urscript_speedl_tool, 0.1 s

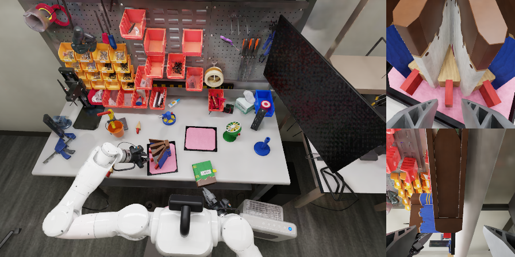R 68 1184 332, -55 0 83, 0 100 0, 62. L -265 1114 513, 51 80 32, 52 0 -85, 21. Camera 1198, 1 84 54, 100 -1 0

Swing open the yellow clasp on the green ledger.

speedl(in_tool([0.008, 0.011, 0.123, 0.00, 0.00, 0.00]), a=5) # right
rq_move(53) # right
speedl(in_tool([0.000, 0.000, 0.000, 0.00, 0.00, 0.00]), a=5) # left
rq_move(183) # left
